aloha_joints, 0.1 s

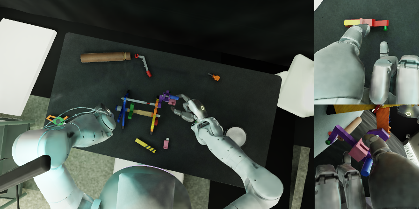R joints 72 -52 -16 94 -52 -28 10, 448 -60 102, 5 89 -46, -98 13 15, 36, tips -52 -73 200, -48 -118 200, -27 -79 96, -7 -82 91, 12 -87 82. L joints 135 -22 -81 119 -59 7 -29, 297 289 87, -40 54 -74, 89 3 -46, 33, tips -52 74 195, -52 118 196, -26 78 96, -7 82 92, 11 86 82. Camera 381 10 1287, 4 1 -100, 16 -99 0
[2.350, -0.379, -1.422, 2.077, -1.028, 0.115, -0.498, 0.34, -0.052, 0.074, 0.195, -0.052, 0.118, 0.196, -0.026, 0.078, 0.096, -0.007, 0.082, 0.092, 0.011, 0.086, 0.082, 1.265, -0.901, -0.272, 1.638, -0.903, -0.497, 0.182, 0.38, -0.052, -0.073, 0.200, -0.048, -0.118, 0.200, -0.027, -0.079, 0.096, -0.007, -0.082, 0.091, 0.012, -0.087, 0.082]

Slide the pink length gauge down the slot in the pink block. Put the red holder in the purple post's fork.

[2.346, -0.324, -1.471, 2.147, -1.125, 0.003, -0.532, 0.33, -0.052, 0.074, 0.195, -0.052, 0.118, 0.196, -0.026, 0.078, 0.097, -0.007, 0.082, 0.092, 0.011, 0.086, 0.082, 1.265, -0.901, -0.272, 1.638, -0.903, -0.497, 0.182, 0.40, -0.051, -0.074, 0.200, -0.048, -0.117, 0.199, -0.027, -0.079, 0.096, -0.007, -0.082, 0.091, 0.012, -0.087, 0.082]
